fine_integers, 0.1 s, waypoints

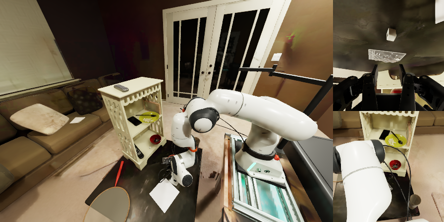R 489 54 74, 54 -52 -67, 70 71 2, 42. Camera 255 553 967, 40 -76 -51, -90 -44 -4
48947,5446,7400,8972,21492,-3779,4186

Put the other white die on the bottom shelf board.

47735,7658,3234,11054,20775,-4920,4171
